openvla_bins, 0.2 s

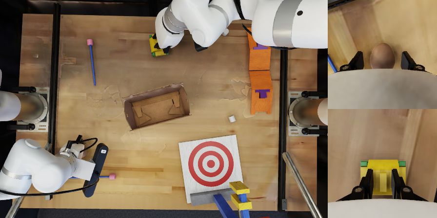R -22 -251 795, -34 8 94, -16 -99 3, 28. L -329 167 826, -14 -2 99, 32 -95 3, 67. Camera 860, 0 -3 -100

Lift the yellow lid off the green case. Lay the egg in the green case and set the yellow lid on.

128 128 128 130 128 129 0 128 128 128 128 128 128 108
